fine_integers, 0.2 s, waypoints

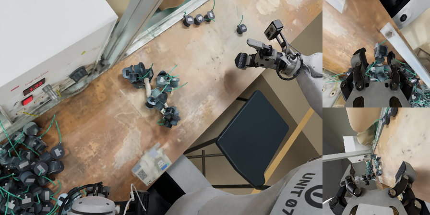R 256 -465 120, 80 46 -38, -30 -23 -93, 120. L 195 167 36, -11 -19 -98, -72 70 -6, 57. Camera 358 199 764, -10 -43 -90, -61 -68 40
25619,-46539,11979,-17820,9675,-7145,12020,19467,16701,3619,11422,-27285,2002,5678

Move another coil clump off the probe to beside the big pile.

25620,-46559,11987,-17831,9672,-7140,12020,19323,16773,3613,11413,-27257,1977,5710
